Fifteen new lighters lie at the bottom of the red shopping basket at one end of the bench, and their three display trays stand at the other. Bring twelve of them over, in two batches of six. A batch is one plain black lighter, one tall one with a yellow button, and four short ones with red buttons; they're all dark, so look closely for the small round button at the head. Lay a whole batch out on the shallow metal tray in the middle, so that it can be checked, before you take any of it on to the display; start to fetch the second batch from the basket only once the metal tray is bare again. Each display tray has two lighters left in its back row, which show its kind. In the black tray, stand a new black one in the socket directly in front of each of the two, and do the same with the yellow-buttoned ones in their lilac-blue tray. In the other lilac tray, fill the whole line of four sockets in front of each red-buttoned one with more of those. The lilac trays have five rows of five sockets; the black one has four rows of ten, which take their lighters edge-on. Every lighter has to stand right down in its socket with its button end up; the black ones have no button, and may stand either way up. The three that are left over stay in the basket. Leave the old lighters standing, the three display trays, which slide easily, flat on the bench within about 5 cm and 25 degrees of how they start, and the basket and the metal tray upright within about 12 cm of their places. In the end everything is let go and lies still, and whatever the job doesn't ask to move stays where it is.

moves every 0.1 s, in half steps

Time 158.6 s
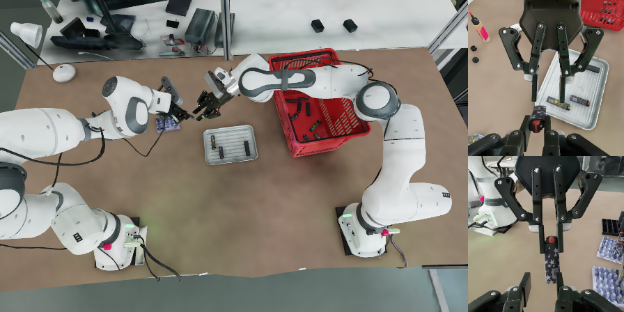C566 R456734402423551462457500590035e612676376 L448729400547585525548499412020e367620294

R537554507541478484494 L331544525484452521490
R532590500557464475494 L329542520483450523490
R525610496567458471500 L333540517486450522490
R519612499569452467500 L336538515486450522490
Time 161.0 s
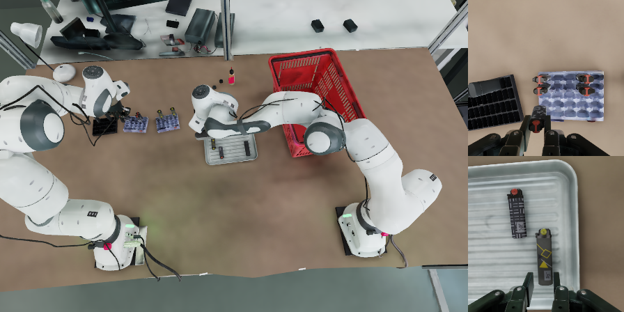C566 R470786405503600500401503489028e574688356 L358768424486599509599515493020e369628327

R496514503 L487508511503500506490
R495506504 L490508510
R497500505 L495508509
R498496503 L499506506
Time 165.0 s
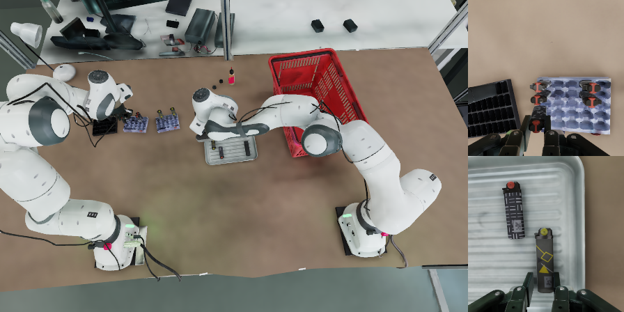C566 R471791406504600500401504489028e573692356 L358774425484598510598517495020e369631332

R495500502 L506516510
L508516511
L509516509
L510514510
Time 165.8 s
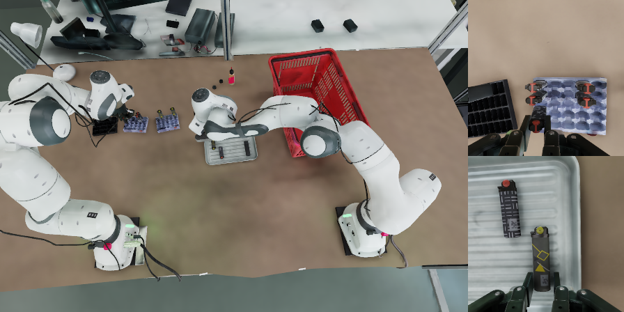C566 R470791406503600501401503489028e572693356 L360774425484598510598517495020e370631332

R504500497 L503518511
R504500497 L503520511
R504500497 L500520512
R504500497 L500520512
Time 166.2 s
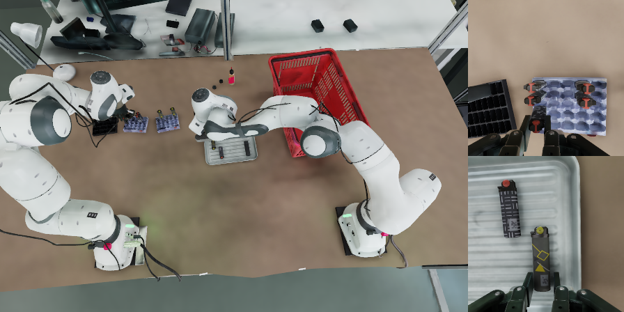C566 R470791406503600501401503489028e572693356 L360775425484598510598517495020e370632332

R504500497 L500518512
R504500497 L500516512
R504500497 L500514512
R504500497 L500514512
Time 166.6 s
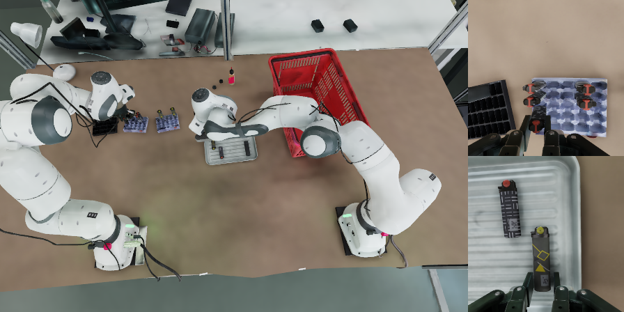C566 R470791406503600501401503489028e572693356 L360776426484598510598517495020e370632333

L500512509
L501510507
L501508503
hold
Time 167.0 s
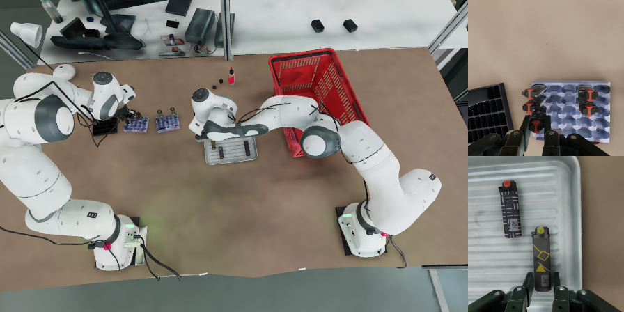C566 R470791406503600501401503489028e572693356 L360778427484598510598517495020e370633335

hold
L500494500
L501494498
L501494498
L501494498
L501496498
L501496498
L500496496
L500496496
R501500498498500499471 L499498497499502497490
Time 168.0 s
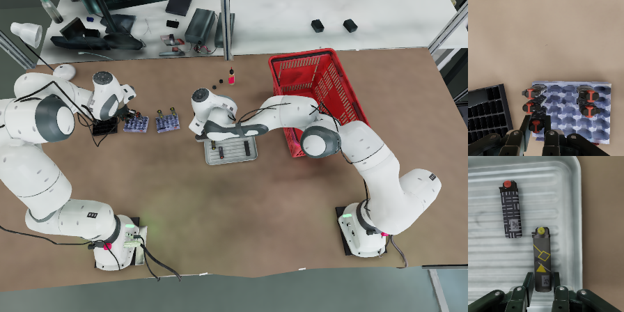C566 R470791406504600501401504489027e572693356 L360778427484598510598517495020e370633335

R501500498498500499471 L498502499498502495490
R500500500500500500473 L497504498497502489490
R499500502500500500480 L494504499495502484490
R491452500497508505480 L489506499496500479490
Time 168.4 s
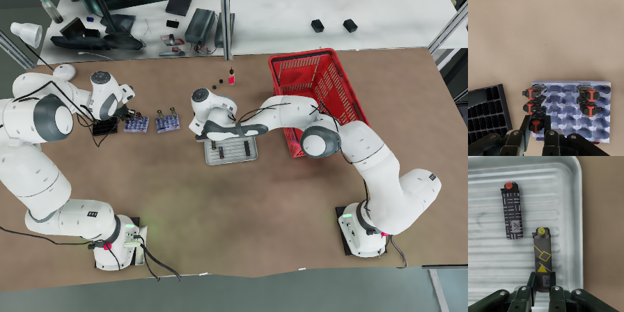C566 R470791406504600500401504489019e573692356 L360778427487599509599514494020e369633335

R485404498496514511480 L488506498494500478490
R475368495487534527490 L488508498494500478490
R471342491479550538490 L490510497493500480490
R472340489473560545490 L495510497494502483490
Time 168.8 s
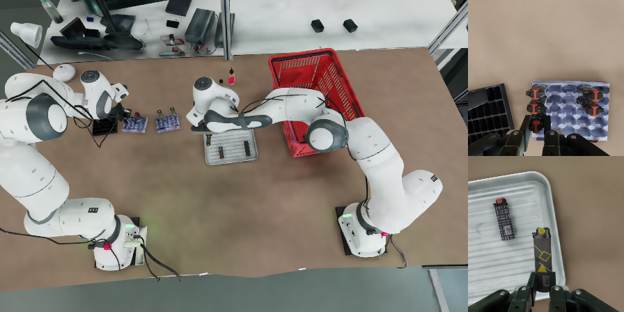C566 R466776405492599494400492505019e577685358 L357778427495599508600506495020e365633335

R476352489468562546490 L499512497493502484490
R478370486464564544490 L504512497493502487490
R477382483460564544490 L504512497494500490490
R477394483456562542490 L505512498496500491514
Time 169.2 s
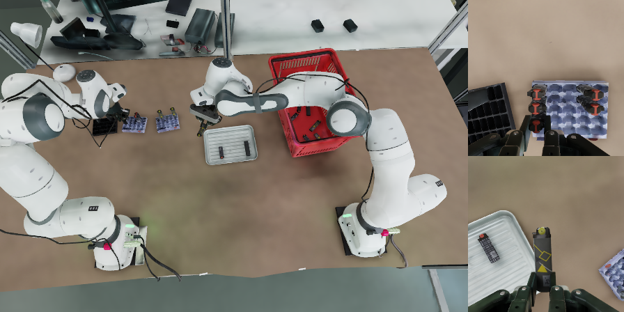C566 R462757404467593481411476538019e589674365 L356778427497600508600503494020e364633335

R477400483453562540490 L505512498495500493512
R480408487447560537490 L505512498495500493512
R483414490443558537490 L505512498495500493505
R485422494439554535490 L504496500497500494500
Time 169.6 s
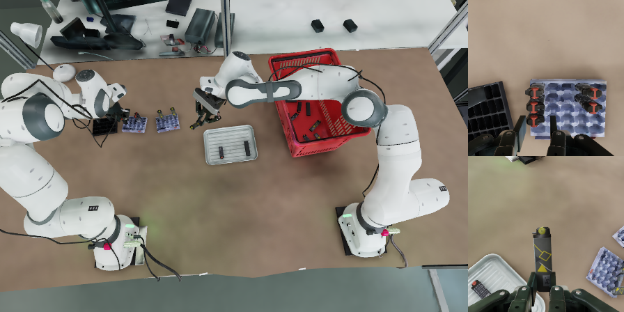C566 R459746402446578470430477568019e600671370 L357778426499600506600501494032e364633335

R485430498437552536490 L501480503
R481440501433550534490 L501444503
R479450504428548535490e562550541 L502414501
R481462510446536527490 L536384484505510496515
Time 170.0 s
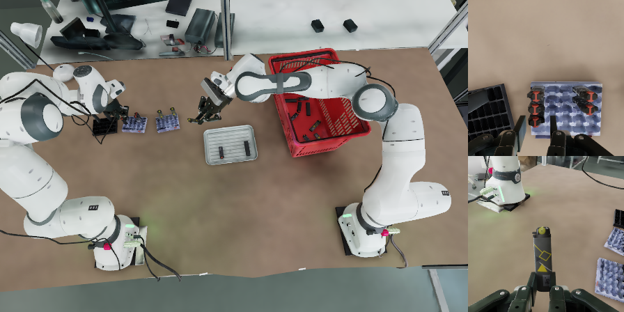C566 R458740400429559461448495585019e608673374 L357773428501600505600500494032e364632333

R485472515467526518490 L572366465510520494515
R486474517484516512490 L610368442515532490514
R485470515492514510490 L630380421519540490500
R485470515495512509490 L636394411522546489500
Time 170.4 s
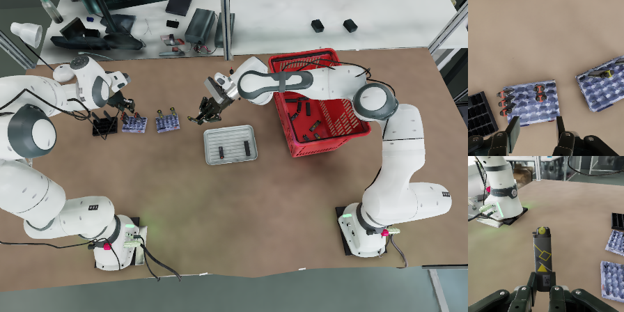C566 R457740400425553460453500588019e610676376 L374756426509599511597494477047e368626319

R487472516496512507490 L635404408522548489500
R492480514497508505490 L634408412525548489500
R499490511498506503490 L631408417526548489500
R501498507 L630408421526546489500
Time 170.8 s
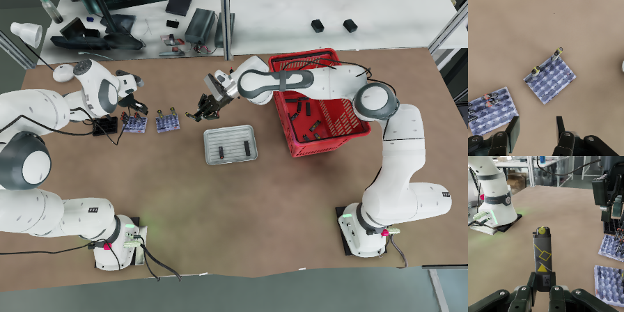C566 R456736402422551462456500590019e611676376 L397743416521596518587490452047e373621302

R501502503 L629408423526546489500
L629408423527546488500
L630410421527548488500
L628410422526548487500
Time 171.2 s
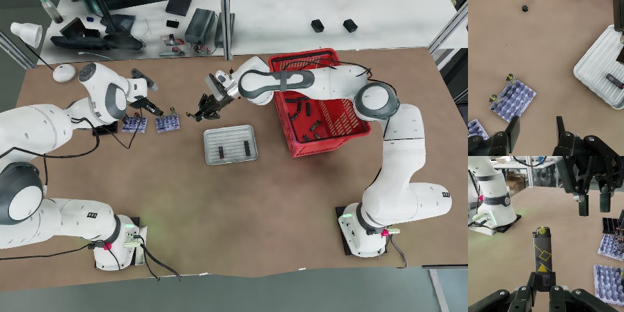C566 R456737402422550462457501590019e611677376 L419730408533592523571492430047e374620288

L625412423524548486500
L615420429524548486500
L608428434524548486500
L591464452518536487500
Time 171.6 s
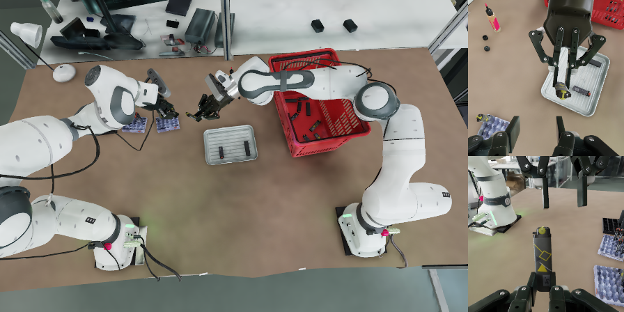C566 R456737402422550462457501590019e611677376 L440720399545586523550497414047e372621281

L576496469515526490500
L553524491510512494500
L539544508506504497500
L524552515
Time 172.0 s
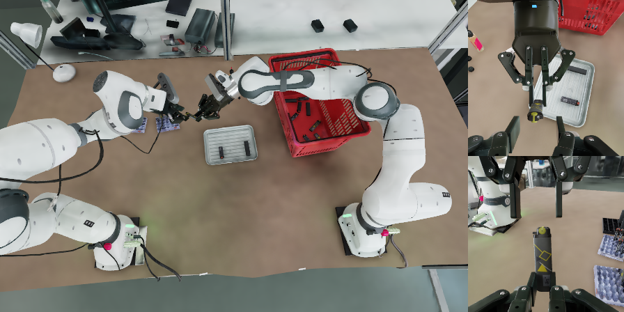C566 R456737402422550462457501590019e611677376 L449720396550583522542499409047e372620282

L517550519
L511534517
L507516516
L505504512
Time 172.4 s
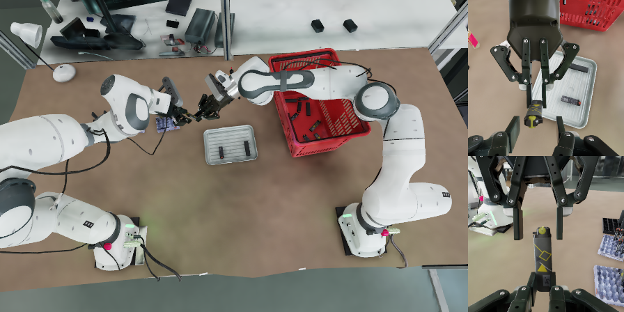C566 R456737402422550462457501590019e611677376 L451726397550584521542498409047e373620287

L503500511
L501500510
L501502507
L500504504
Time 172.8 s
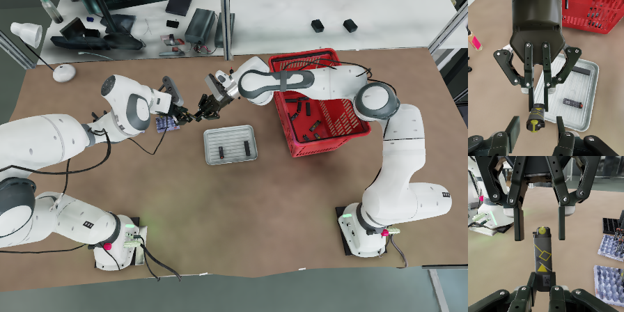C566 R456737401422550462457501590019e611677376 L452725398550583523543499410047e373620288

L496504503
L497504501
hold
hold
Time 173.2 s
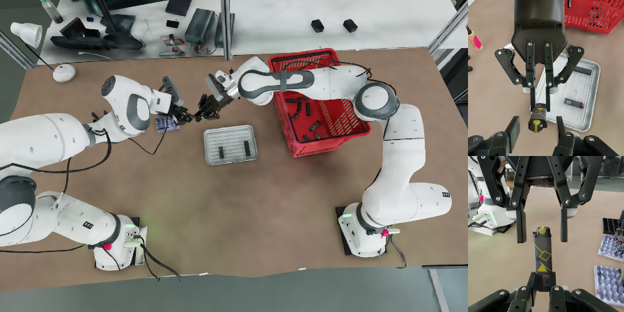C566 R456737401422550462457501590019e611677376 L451726398550583523543499410047e373620288

hold
hold
R502500501 L499498497500500500460
R501500498 L499498497500500500460
L499498497500500500460
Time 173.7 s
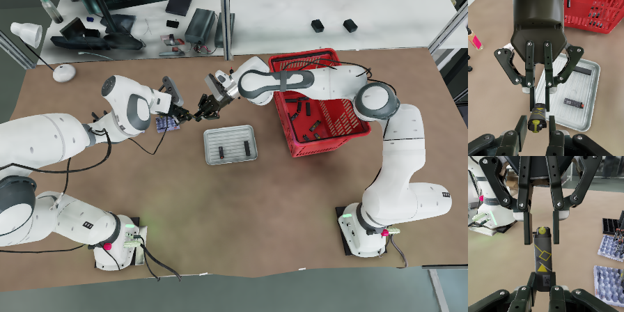C566 R456737402422550462457500590019e611677376 L451726398550583523543499410025e373620288

R501498498 L499498497500500500471
L499498497500500500480
L499498497500500500480
R501500498498500499517 L499498497500500500480
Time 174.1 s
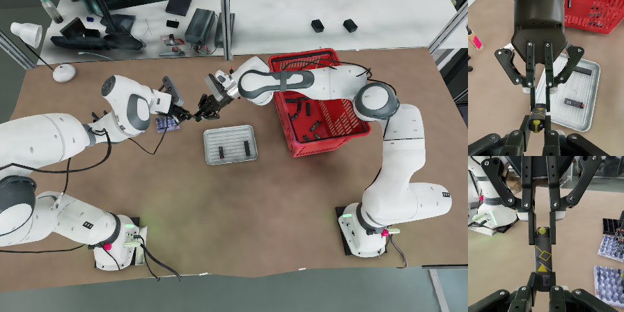C566 R456737401422550462457500590019e611677376 L451726398550583523543499410020e373620288

R501500498498500499517
R517490507498500499517 L471514511490478501490
R533480514498500499508 L442530527480456503490
R545512505521490491500 L415544542475438504490
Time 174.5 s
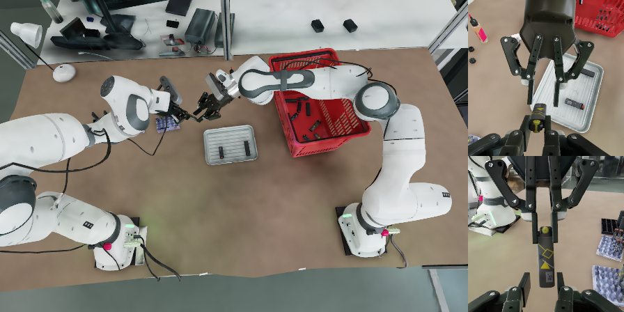C566 R457736403422550463457499590036e612676376 L448727400549584525553494416020e373620289

R556546490543478485500 L398554553470430509490
R562580470560464474500 L394558556469428510490
R566602459569458467500 L397560557467426509490
R568608460570454464500 L400560557467426509490
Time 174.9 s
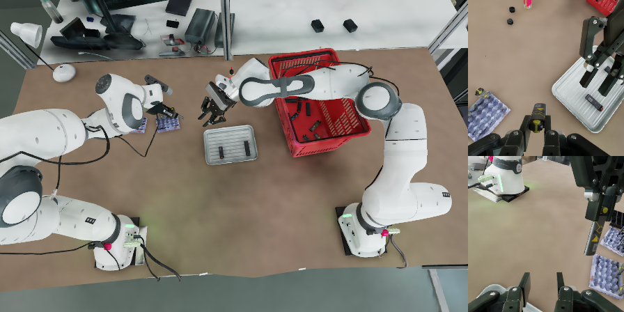C566 R462747400431565467443480580036e611673375 L433735406537589526580484442020e375620292

R568606464571452462500 L404560559468426508490
R569600470568450460500 L406558562468426508490
R571596475566448459500 L408556563467426507490
R571588480560444458500 L413556562467426507490
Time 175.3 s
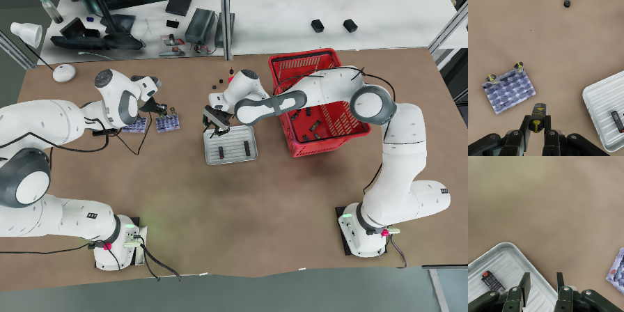C566 R467763394450584476421469553036e604667370 L418742413525594524596480480020e376621300

R570582484556440456500 L420558558465426506490
R568572489551438453500 L431564558468434505490
R564566496549438452500 L439568556470440504490
R554556505544436449500 L451576555479460504490
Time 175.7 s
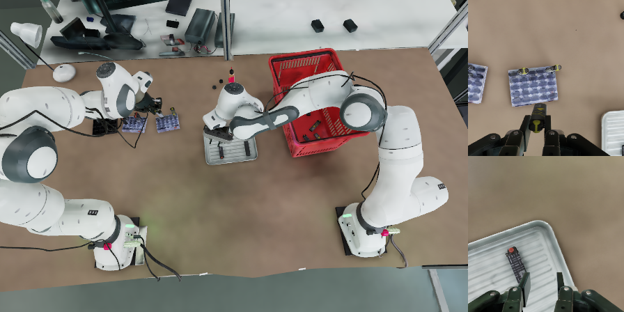C566 R473774390471595485406475522036e596665365 L409749419518597518597480512020e375623310

R548548508542436450500 L456580555486478504490
R541544513530448457500 L466576550491490504490
R532544516523462467500 L474570547495494504490
R527544522514478478500 L479556541498496503490
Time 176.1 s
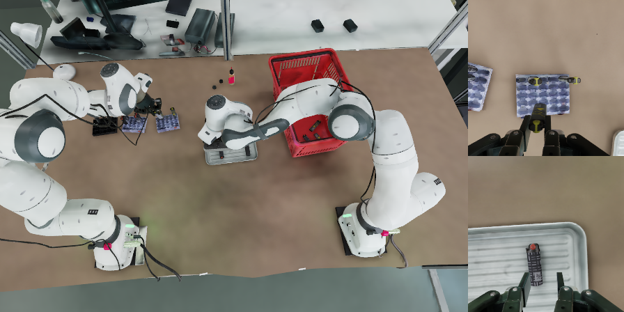C566 R478782387495600497401495490036e586667359 L405761424517598514596481521020e374627323

R523546524508488486500 L485542535
R520536525505494491500 L485526526
R518524526504498493500 L486514522
R515512522504498493500 L486506517
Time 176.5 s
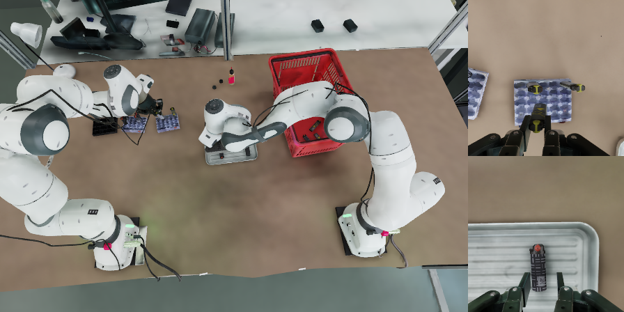C566 R479786388498600498401497486036e585669359 L405765427517598514596480522020e373629328

R513506521504500493500 L485502515499498506490
R513504518504500493500 L483504514499498506490
R514506517504500493500 L484504512
R510506515503500495500 L485506510
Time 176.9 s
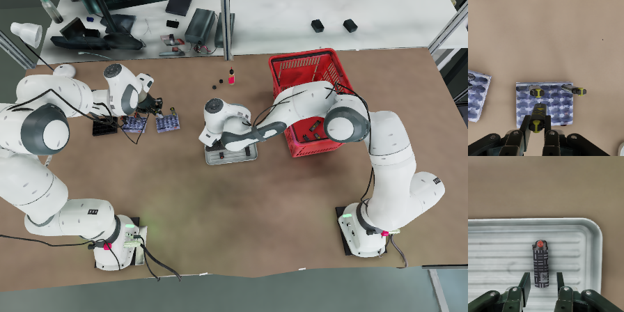C566 R480786389499600499401499486036e585669359 L404765428515598515596482523020e373629328

R507506508 L490506506
R504504505 L496504503
hold
L504498497
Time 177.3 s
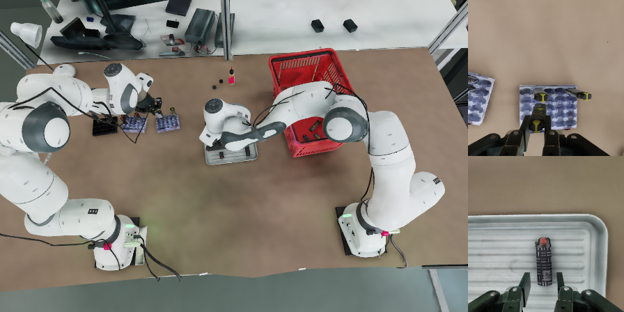C566 R481787390500600499401500486036e584670359 L403766429514598514596483523020e373630329

L505496496
L505498496
L502498497
L502498497
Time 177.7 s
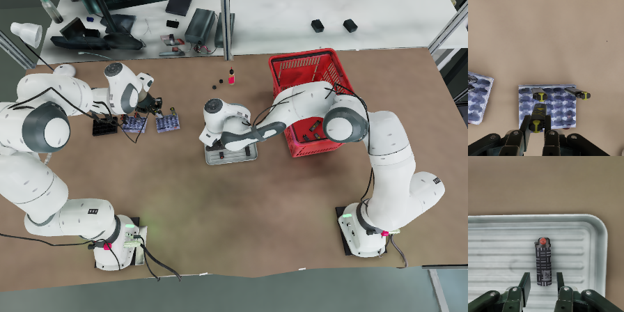C566 R480787390500600499401500486036e584670359 L403766429514598513596483523020e373630329

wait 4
R501504498 L499504502500502500490
R501508498 L499508506
R501514498 L498514508
R499518497 L499522511
R499520497 L499526511
R497520496 L499528513
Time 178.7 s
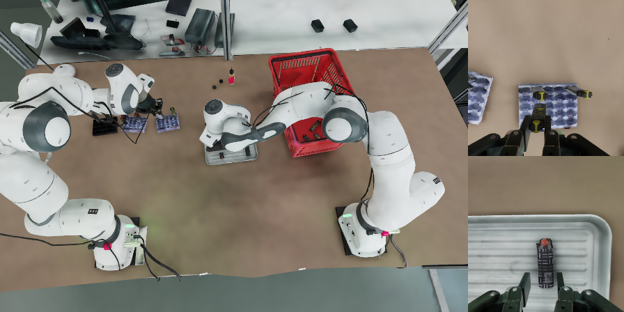C566 R481789390501600500401501486036e584671359 L403767428514598512596483522020e373630330

R497516498 L498526515
R494514499 L497522517
R493512501 L497520517
R491510500 L497518517
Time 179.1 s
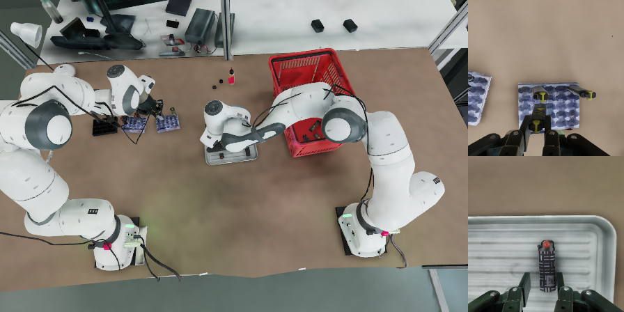C566 R482790390502600499401502485036e584671359 L403769428514598511596483522020e373631332

R491508500 L498518515
R491506500 L498516515
R490506501 L498516515
R490506501 L498514515
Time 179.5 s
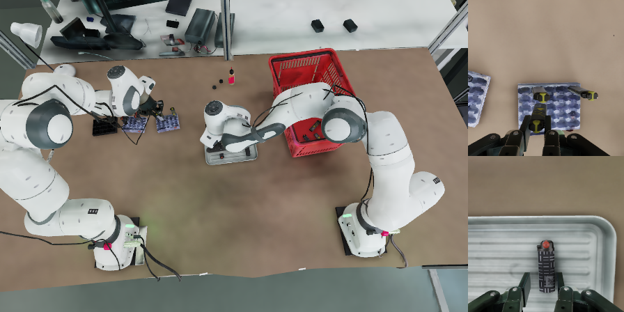C566 R481790390501600499401501485036e584672360 L403770428514598511596483522020e373632333

R493506501 L497512514
R496504500 L497512514
L494512515
L492510514
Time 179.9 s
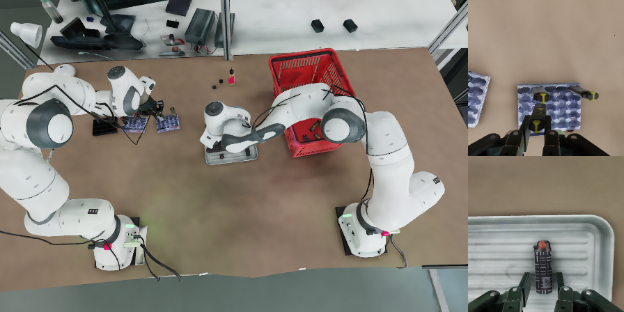C566 R481791390500600499401500486036e584672360 L403771428514598511596483523020e372632333

L490510513
L490510513
L489510512505502498490
L489510512505502498490
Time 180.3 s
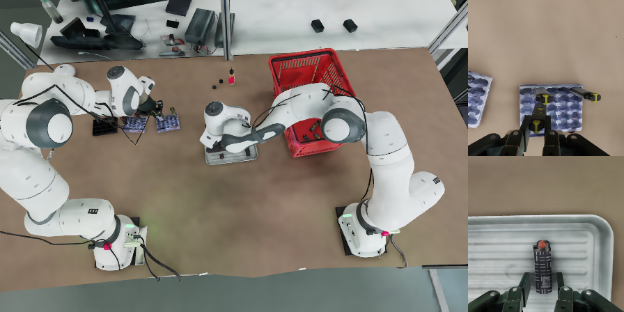C566 R480791390500600500401500486036e584672360 L403771428514598512596483523020e372632333

L491512511505502498490
L492512510505504498490
L495514509505504498490
L498514508505504498490
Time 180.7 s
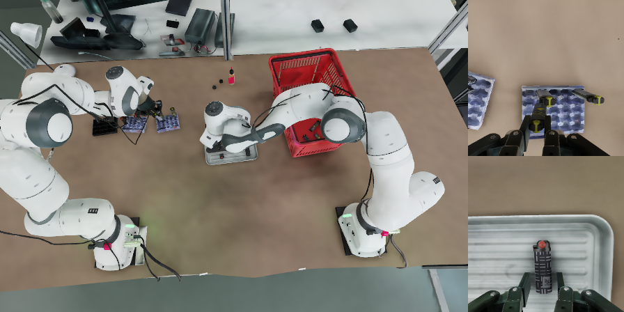C566 R480791390500600500401500486036e584672360 L401771429514598512596483524020e372632333

L500516509505504498490
L501516507504504500490
L501516507504504500490
L501514507504504500490
L501514507504504500490
L501514507504504500490
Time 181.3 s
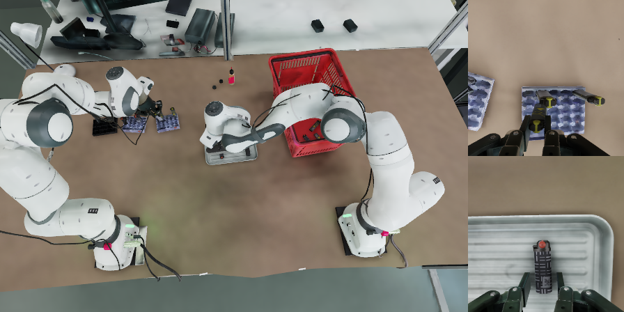C566 R480791390500600500401500486036e584672360 L401772429514598512596483524020e372632334

L501514507504504500490
L500514504
L499514502
L501514498
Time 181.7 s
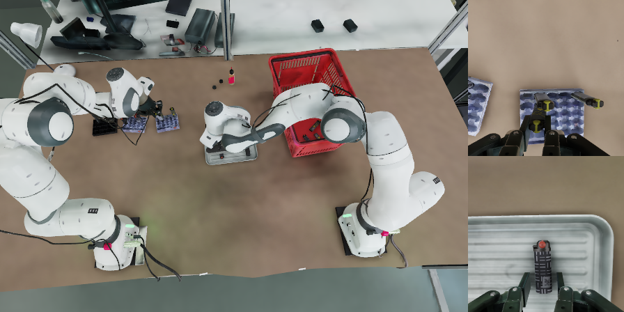C566 R480791390500600500401500486036e584672360 L402773430515598514596483522020e372633334

L500508500
hold
hold
hold
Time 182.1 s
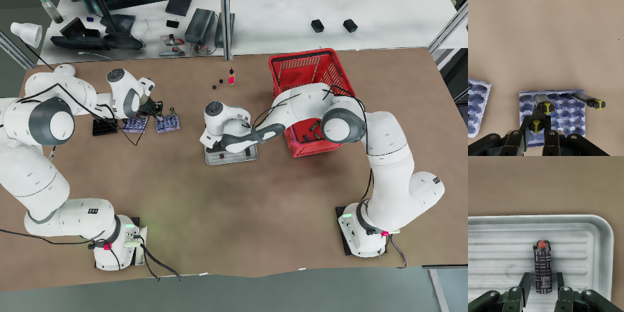C566 R480791390500600500401500486036e584672360 L402774430515598514596483522020e372633335

hold
hold
hold
R500498500500500500464 L499500497499500502490
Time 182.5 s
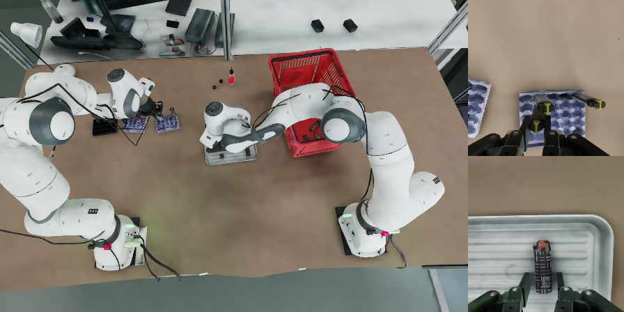C566 R480791390500600500401500486035e584672360 L402774430514598514596483521020e372633335

R500498500500500500464 L499502497497498505490
R500498500500500500466 L503502499494498510490
R503500499500500500480 L505504498492498514490
R491452504497506505480 L507506499489496517490
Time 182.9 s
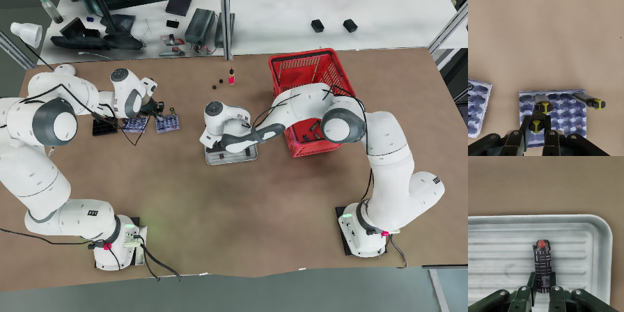C566 R480791390500600500401500486019e584672360 L402774430510599513597487520020e374634335

R481404510494514510480 L508508502489496517490
R463368518486532524490 L510508503489496517490
R455348519476548535490 L510508508490494515490
R453350522466558541490 L508506507491494511490
